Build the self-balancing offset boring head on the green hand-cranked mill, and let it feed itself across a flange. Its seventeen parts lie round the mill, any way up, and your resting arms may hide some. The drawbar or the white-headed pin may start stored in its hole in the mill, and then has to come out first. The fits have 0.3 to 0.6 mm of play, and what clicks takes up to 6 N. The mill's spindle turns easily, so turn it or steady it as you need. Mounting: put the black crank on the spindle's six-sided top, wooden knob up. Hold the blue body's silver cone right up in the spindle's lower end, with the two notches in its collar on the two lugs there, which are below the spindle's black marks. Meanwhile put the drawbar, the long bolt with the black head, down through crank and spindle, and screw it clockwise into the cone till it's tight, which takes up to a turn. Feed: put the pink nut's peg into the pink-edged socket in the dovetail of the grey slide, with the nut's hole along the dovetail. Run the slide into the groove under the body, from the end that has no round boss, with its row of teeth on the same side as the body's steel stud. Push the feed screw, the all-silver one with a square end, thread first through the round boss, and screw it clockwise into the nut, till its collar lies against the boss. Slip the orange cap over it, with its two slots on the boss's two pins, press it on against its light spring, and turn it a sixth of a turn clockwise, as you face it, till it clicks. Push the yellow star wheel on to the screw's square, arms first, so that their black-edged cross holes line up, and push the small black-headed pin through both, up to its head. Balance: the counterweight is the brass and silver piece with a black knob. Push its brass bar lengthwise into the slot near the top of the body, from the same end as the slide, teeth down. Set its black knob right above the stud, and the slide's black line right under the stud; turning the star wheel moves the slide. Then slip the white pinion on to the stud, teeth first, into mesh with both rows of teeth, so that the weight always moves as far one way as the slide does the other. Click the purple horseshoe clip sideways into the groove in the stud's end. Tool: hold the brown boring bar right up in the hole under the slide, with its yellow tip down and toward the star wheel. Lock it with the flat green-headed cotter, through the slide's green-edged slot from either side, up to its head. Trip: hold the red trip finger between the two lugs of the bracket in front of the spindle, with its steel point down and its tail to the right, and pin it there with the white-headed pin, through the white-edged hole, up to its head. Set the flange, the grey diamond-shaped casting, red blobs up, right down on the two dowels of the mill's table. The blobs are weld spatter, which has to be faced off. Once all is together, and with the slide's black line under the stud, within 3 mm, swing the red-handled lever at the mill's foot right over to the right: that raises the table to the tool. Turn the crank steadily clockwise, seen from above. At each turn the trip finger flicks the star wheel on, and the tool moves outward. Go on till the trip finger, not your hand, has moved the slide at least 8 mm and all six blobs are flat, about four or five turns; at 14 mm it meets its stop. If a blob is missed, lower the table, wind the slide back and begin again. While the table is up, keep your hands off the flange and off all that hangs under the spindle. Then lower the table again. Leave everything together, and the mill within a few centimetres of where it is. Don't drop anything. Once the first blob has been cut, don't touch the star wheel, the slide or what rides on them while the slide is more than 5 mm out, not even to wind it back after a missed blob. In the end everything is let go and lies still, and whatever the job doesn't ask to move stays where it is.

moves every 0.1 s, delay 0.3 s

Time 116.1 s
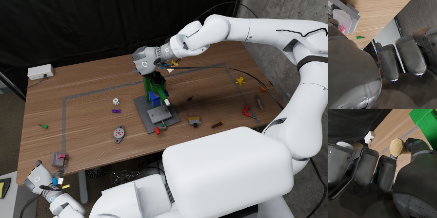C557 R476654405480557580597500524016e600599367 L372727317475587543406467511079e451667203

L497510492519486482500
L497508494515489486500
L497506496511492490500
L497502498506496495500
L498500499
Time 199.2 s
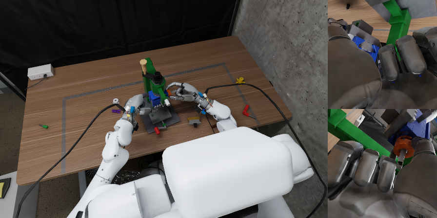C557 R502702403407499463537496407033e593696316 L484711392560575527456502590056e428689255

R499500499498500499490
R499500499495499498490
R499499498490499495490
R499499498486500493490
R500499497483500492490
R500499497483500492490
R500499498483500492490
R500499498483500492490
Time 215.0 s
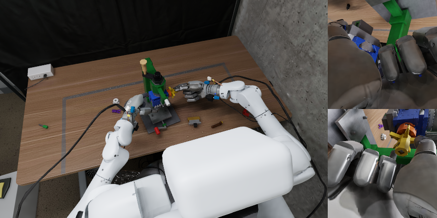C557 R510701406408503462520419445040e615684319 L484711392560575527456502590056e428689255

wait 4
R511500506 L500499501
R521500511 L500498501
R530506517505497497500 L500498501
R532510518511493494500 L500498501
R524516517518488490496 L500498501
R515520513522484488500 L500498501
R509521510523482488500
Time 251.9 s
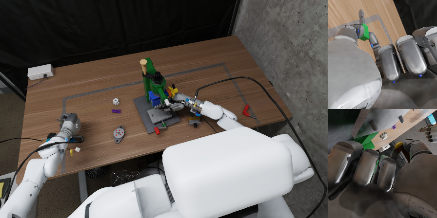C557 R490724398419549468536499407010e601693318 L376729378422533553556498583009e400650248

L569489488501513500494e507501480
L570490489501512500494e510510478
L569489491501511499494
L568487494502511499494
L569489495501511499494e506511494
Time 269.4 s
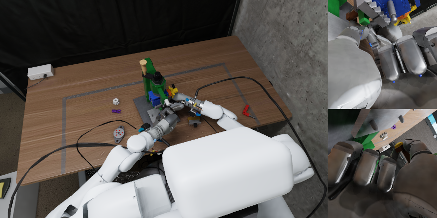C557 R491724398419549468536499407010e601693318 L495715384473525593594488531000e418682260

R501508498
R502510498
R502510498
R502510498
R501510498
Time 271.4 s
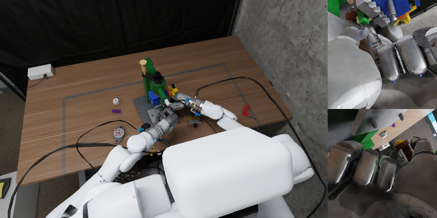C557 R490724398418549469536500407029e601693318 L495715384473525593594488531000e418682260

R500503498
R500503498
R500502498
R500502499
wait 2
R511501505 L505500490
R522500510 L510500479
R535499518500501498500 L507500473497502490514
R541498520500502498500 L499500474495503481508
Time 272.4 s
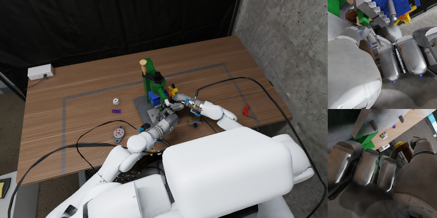C557 R491724398419549468536499407029e602692318 L495715383472524593594488531000e417681258

R553494512500508497500 L481500485495501475512
R562491503500513495500 L472503492494499472507
R568491493500515494500 L467505497494497472513
R569492490499515495500 L468505497494497471510
R570495490499515495500 L469506496495496471514
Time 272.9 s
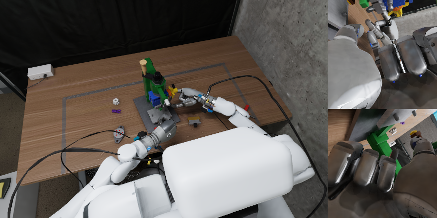C557 R513721405418552476527498404029e612688313 L495713373488538592586457529012e415676248

R571497491499516494500 L469507496495494471510
R571499491499516494505 L472508495495493470514e511507489
R571500491499516494505 L473508495495492470510e513509491
R571503492499516495500e516474458 L474510495495491471514
R571504492499517495500e512476461 L476511494495489471511
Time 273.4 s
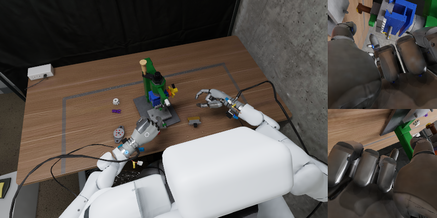C557 R546717402419558498500497400031e628677291 L482713371506548588550422539033e417675240

R571507492499516494500 L476511494495487472515
R570508492499516494500 L476511493495487472510
R570510493499516495500 L475511493494486472514
R570512493499517495500 L476511494494485473510
R569515494499516495500 L477511493493483474514
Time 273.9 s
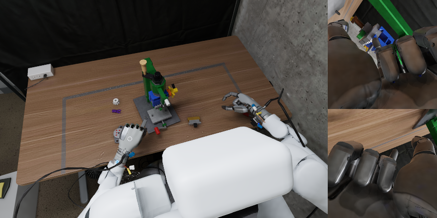C557 R580719400426565519472497404033e633668273 L471717368516549586497413550055e427680234

R566516494499515495500 L477512493492482475510
R551513496500512496500 L477511493492482475510
R537510497500509497500 L477510493492481476506e542505479
R519505498499504499500 L477511493490480477500e546504479
R508502499 L475512493489479477500
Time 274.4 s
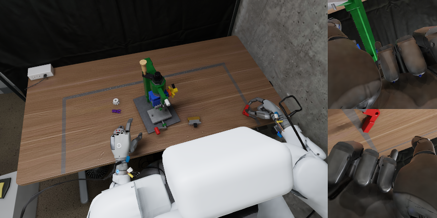C557 R610725397439570536449500414033e632664263 L459722365515553584445434551075e441684226

L474512493489479478500
L475512494488479479500
L476512494487480480500
L476511495486480480500
L481508496489484484500
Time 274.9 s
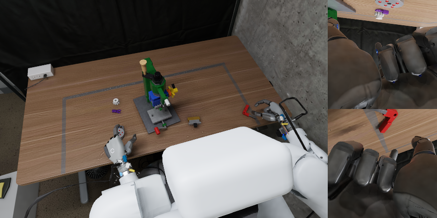C557 R615727397440571538446499416033e631664262 L448730362510565575410473535078e460686220

L486504500493488488500
L493501502497493494500
L497498503499497498500
L500498502
L499498501
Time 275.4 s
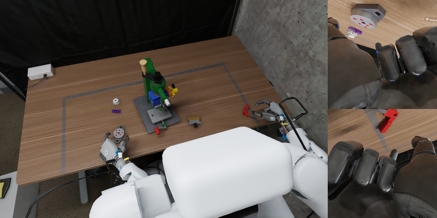C557 R615727397441571538446499416033e631664262 L439736360509576565401500514078e471688223

hold
hold
hold
hold
L497507506501500501500
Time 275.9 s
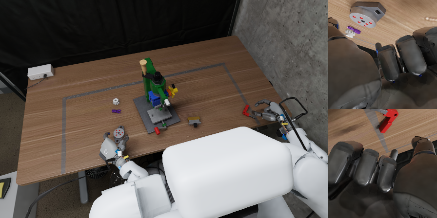C557 R615727397441571538446499416033e631664262 L439735360509576564401501514078e472690225

L495515511
L494519512
L494516511
L495512510501500500500
L497507505
L497505504
L498506505
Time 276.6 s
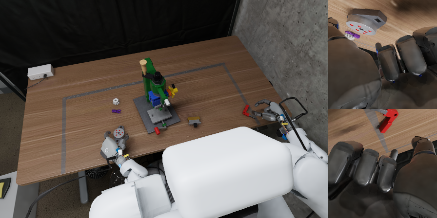C557 R615727397441571538446499416033e631664262 L438742365510575565401500515078e472692229

L499507506
L499504503
L499504503
L500505504
L500506505
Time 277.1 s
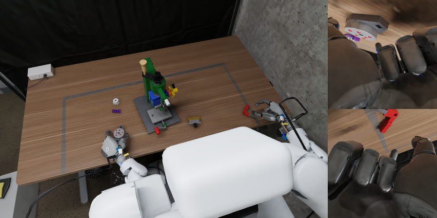C557 R615727397441571538446499416033e631664262 L438744367510575565401500515078e471693231

L500504504
L500502502
hold
hold
hold
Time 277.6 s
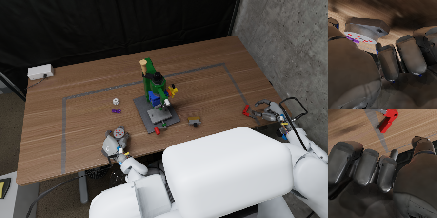C557 R615727397441571538446499416033e631664262 L438746369509575565401500514078e471694233

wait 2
L500500500500500500460
L500500500500500500460
L500500500500500500460
L500500500500500500460
L500500500500500500460
L500500500500500500460
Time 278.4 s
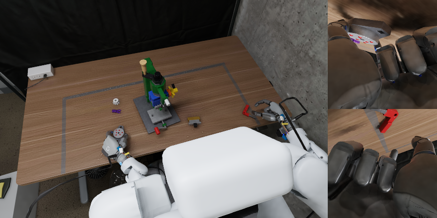C557 R615727397441571538446499416033e631664262 L438746369509575566401500514053e472694233

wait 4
L500488500
L500476500
L508466507501510501490
L517464512502520500490
L521472514501528501490
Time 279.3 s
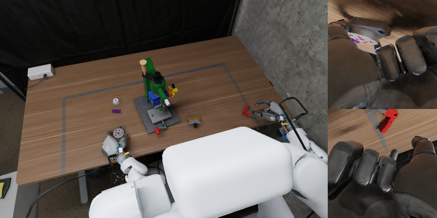C557 R615727397441571538446499416033e631664262 L438742369511576565401500516053e466693231

L520479515501531502490
L519483516501532502490
L518483518502532503490
L516483519502531503490
L516484519501531503490
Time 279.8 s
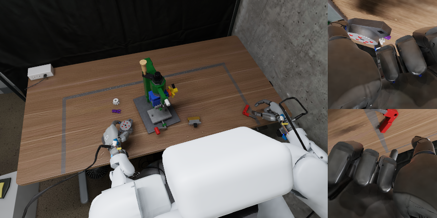C557 R615727397441571538446499416033e631664262 L450733375540575553418503558053e448689230

L516486519502526503490
L517489520502520502490
L522497517501511501490
L525501516501504501490
L527502512
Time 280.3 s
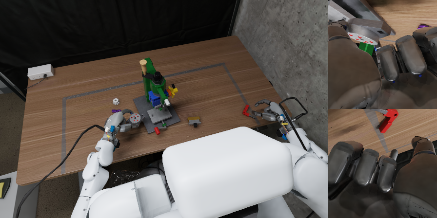C557 R615727397441571538446499416033e631664262 L462728384559575529456500590053e429686241

L526502511
L516499507
L507497504
L500498502
L500498501
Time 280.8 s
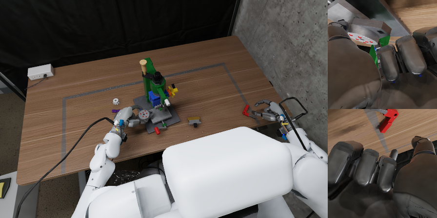C557 R615727397441571538446499416033e631664262 L471729388560575528458500591053e429688248

L501498501
L501497501
L501497501
L501497501
L501497501
L501497501
L501497501
L501498500
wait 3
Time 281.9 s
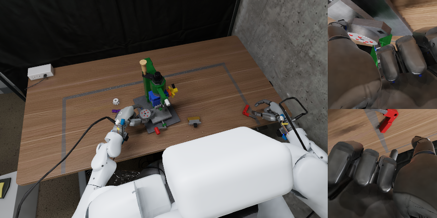C557 R615727397441571538446499416033e631664262 L471729388559575528458499591053e430689249

hold
L507502503499500499490
L515504506
L521504508498500499490
L522505508
L521502509
L520501508
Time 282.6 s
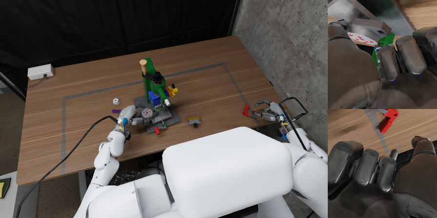C557 R615727397441571538446499416033e631664262 L476730390560575528457501590053e432690250

L512501505
L510502504
L509502505
L511501505
L508501503
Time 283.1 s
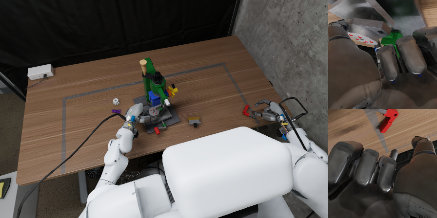C557 R615727397441571538446499416033e631664262 L483730393560575528457501590053e436693254

L506502502
L506502503
L507502503
L508501503
L506502502
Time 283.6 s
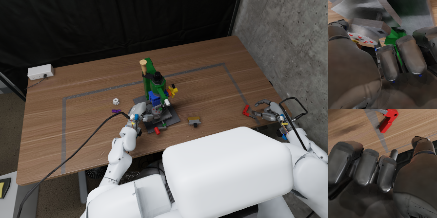C557 R615727397441571538446499416033e631664262 L487730395560575528457501590053e437694256

L503502501
L500502501
hold
hold
hold
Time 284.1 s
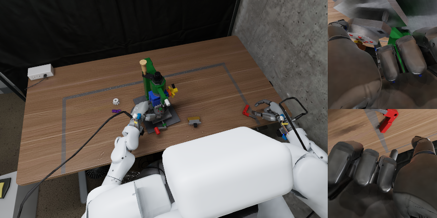C557 R615727397441571538446499416033e631664262 L489730396560575528457501590053e438695257

hold
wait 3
L501503499
L501505499
L501506499
L501507499
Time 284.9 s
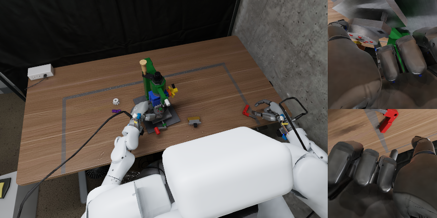C557 R615727397441571538446499416033e631664262 L489731396560575527457501590053e438695257

L500507500
L500508500
L500506500
L500500500
L500500500500500500490
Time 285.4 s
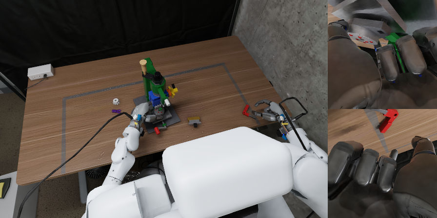C557 R615727397441571538446499416033e632664262 L489733396560575528458501591053e439695258

L500500499
L499500498
hold
hold
hold
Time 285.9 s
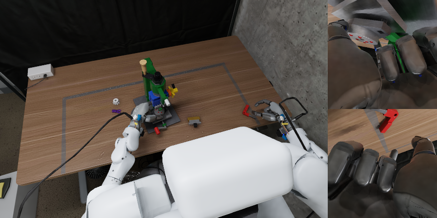C557 R615727397441571538446499416033e632664262 L489733396560575527458501591053e439695257

hold
L500503498
L499506498499500500490
L499506498
L499508498
L499511497
L499512497497500500490
L499513496497500501490
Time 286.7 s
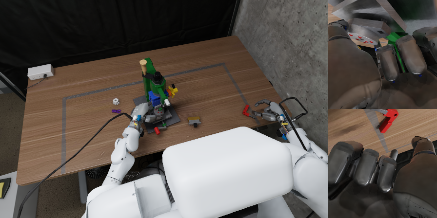C557 R615727397441571538446499416033e632664262 L489733396561574528458500591053e438695257

L499514495496500501490
L499515494496500501490
L499516494496500501490
L499517493496500501490
L499517493496500501490
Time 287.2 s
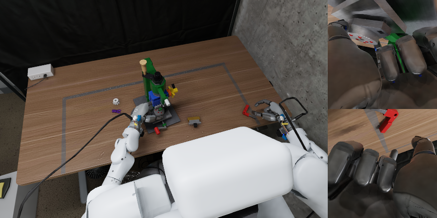C557 R615727397441571538446499416033e632664262 L489734396560575528458500591053e438695257

L499516493496500501490
L500500500500500500490
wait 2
L500502499
L500504499499500500490
L499507498498500501490
L499508498
L499509497497500500490
L499510497
L499512496
L499513495497500501490
L499513495497500501490
L499514494496499501490
L499516494496499501490
L499517493496500501490
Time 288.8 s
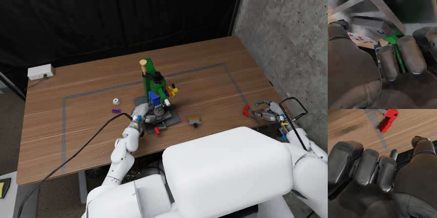C557 R615727397441571538446499416033e632664262 L489734396561575527458501591053e439695258

L499518492496500501490
L499518492496500501490
L499517492496500501490
L499517492496500501490
L499517493496500501490
L499517493496500501490
L499517492496500501490
L499517492496500501490
L499516492496500501490
L499513494497500501490
L499509496
L499506498498500500490
L500503500499500500490
L500503500
L500504500
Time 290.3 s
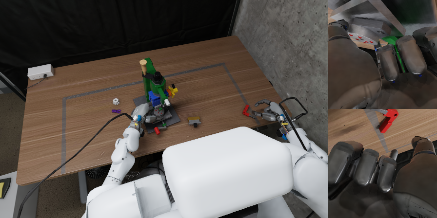C557 R615727397441571538446499416033e632664262 L489735396560575527458501591052e439695258

L500505500
L500505500
L499505499
L499506499
L499507498
L499507498
L499506498
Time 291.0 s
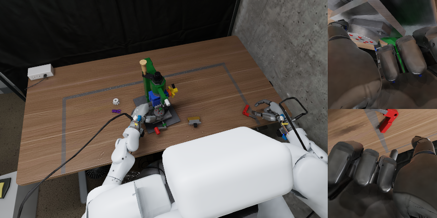C557 R615727397441571538446499416033e632664262 L489735396560575527458502591052e439695258

L499506498
L499506499
L499506499
L499506498
L499506498
L499506499
L499506499499500501530
L499506498499500501530
L499506498499500500523
L500504499
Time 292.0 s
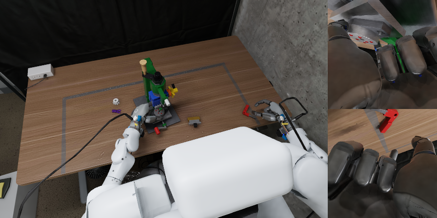C557 R615727397441571538446499416033e632664262 L489735396561575527458501591053e439695258

L499504499
L499503500
L499503500
L499503500
L499503500
L499503500
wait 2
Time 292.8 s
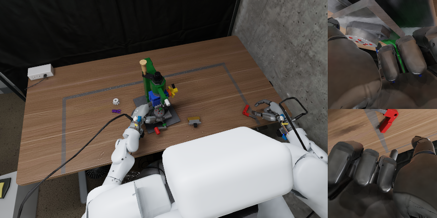C557 R615727397441571538446499416033e632664262 L489737396561575527458502591076e439695258

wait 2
R500501501502495495500 L490497495
R500502503503489491500 L479494490
R502502506504482485500 L466492485
R503503509505477481500 L460492483
R504503510506476480500 L461489481500498496500
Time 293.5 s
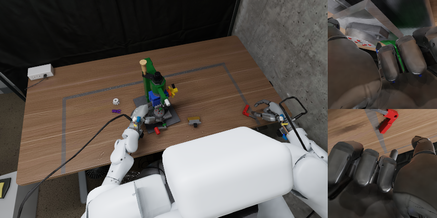C557 R614727397442574535452504412033e633663266 L486736394561575526458502591076e437693256

R505502511506476480500 L464486481500497491500
R504502511505476480500 L478483482500495481492
R503501512505475480500 L488481485499494473492
R502501512506475480500 L496483485497493470490
R502501512506475480500 L497483486496493470494
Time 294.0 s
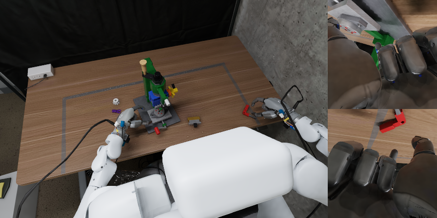C557 R615730399460589520498521402033e640659285 L471728386571564529456508589075e432689246

R500500513506476481500 L500483486495493470492
R499499513506475481500 L501483486495493470495
R498500512506475480500 L504481486494494470492
R498500511505475480500 L506480487493494470494
R496501509505475481500 L508479488491494470491
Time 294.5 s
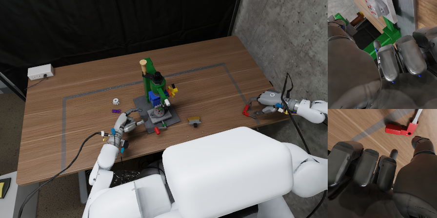C557 R616733402486598517549521415033e642651306 L471718380591520536459538583058e440690238

R496501509505474480500e495489524 L510479487491495470494
R496502507504479484500e495497515 L511478487490496470492e518495481
R491497509504485491500 L511479488489496471495e517495481
R493496506503492496500 L513478489488497472492
R497498502501497499500 L515477489488498471494
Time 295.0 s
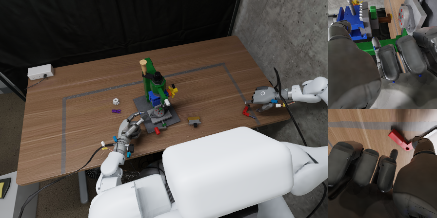C557 R617735406512596524583503445033e640643319 L475708375586476546481568571042e451690229

Re499514497 L515476490488499471500
Re498516497 L515477490487499472500
R493497504 L516476491487500473500
R495495505 L518476491486501473500
R498498501 L519476492486503473500
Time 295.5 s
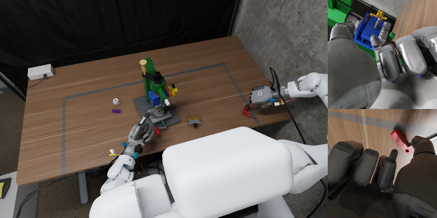C557 R616735406515595526587500451033e639644321 L483696370560446559524582551033e463688223

L519476493487503474500
Re499508498 L514482495490503480500
Re499509498 L512487496492503485500
R495498502 L506494498496501493500
R497497503 L502496499
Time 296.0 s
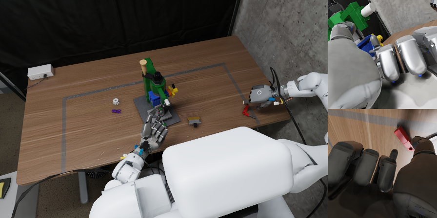C557 R616735407515595527587500451033e639646320 L492686367538439569559574532033e472688223

R498499501 L501498499
hold
hold
hold
L507496505
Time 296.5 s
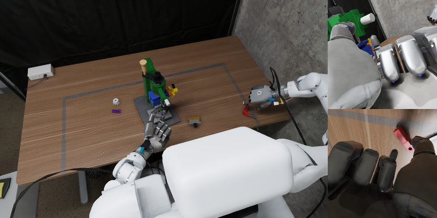C557 R615734407514595527587501451033e639648320 L493685367535439571564571529033e475689224

L512495511
L513493511
L510493510
L508495508
L506495508
L504497506
L504495508
